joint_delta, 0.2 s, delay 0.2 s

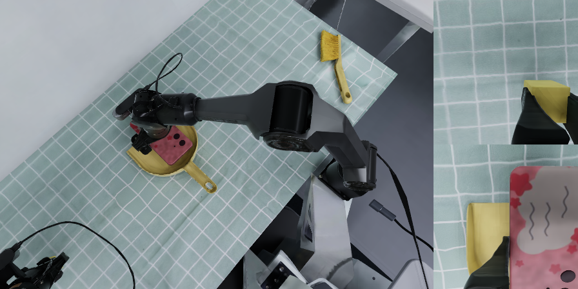R joints 33 127 -101 -7 60 37, 413 -59 50, 15 0 -99, -1 -100 0, 86. L joints 11 99 -52 -11 29 20, 357 344 55, 32 -1 -95, -4 -100 0, 28. Camera 145 5 751, 19 -20 -96, -72 -69 0

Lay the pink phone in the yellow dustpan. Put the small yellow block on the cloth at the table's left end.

R506523513494459510459 L524534515473466551490
